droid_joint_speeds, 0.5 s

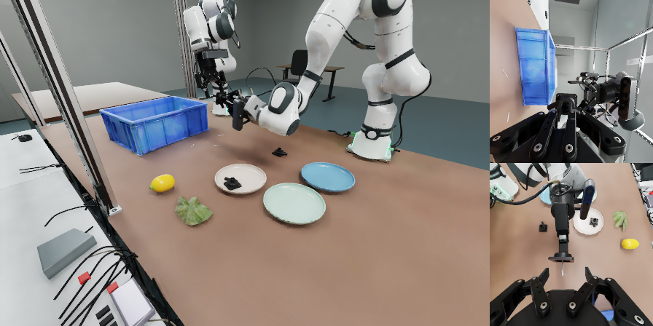R joints 71 9 -30 -114 26 133 -62, 444 -60 275, 2 34 -94, 100 -3 1, 83. L joints -28 26 -5 -125 -120 100 64, 437 -7 263, 0 -99 13, 2 13 99, 18. Camera 1082 696 479, -64 -59 -49, -67 74 0

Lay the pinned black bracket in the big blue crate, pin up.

[-0.11, -0.10, 0.04, -0.19, 1.02, 0.15, -0.94, 0.07, 0.05, 0.11, -0.01, 0.04, -0.05, -0.28, 0.05, 1.00]
